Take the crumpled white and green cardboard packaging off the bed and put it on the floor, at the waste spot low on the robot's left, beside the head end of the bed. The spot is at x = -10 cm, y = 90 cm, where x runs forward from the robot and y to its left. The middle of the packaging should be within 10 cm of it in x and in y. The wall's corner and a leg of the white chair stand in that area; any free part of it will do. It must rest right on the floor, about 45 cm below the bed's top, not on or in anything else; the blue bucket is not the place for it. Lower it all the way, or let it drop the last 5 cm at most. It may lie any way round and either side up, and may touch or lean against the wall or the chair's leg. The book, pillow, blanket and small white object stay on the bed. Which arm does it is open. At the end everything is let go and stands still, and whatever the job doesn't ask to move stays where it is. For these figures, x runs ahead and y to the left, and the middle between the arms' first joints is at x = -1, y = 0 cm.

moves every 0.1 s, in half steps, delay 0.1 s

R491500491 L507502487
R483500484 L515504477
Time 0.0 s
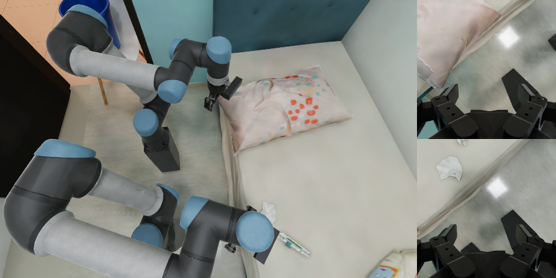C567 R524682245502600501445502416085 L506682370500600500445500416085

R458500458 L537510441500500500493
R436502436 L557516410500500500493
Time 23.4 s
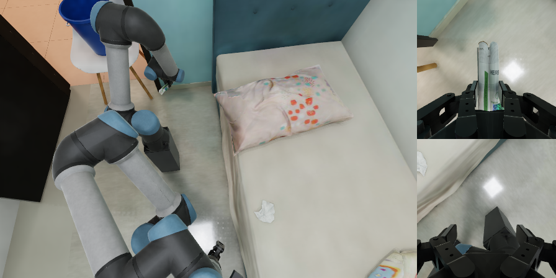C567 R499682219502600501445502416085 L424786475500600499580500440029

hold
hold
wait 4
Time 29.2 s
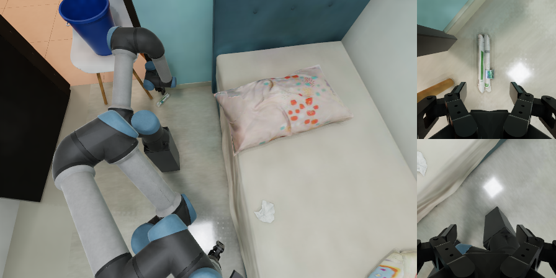C567 R499682219502600501445502416085 L396838497500600499580500440062

hold
hold
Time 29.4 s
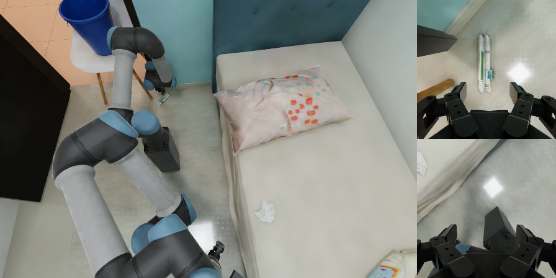C567 R499682219502600501445502416085 L396838497500600499580500440062

hold
hold
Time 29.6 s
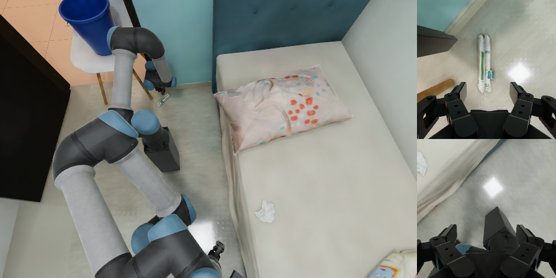C567 R499682219502600501445502416085 L396838497500600499580500440062

hold
hold
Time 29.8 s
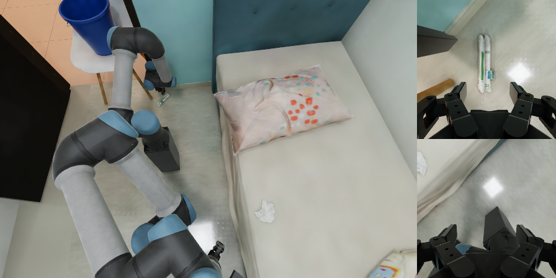C567 R499682219502600501445502416085 L396838497500600499580500440062

done
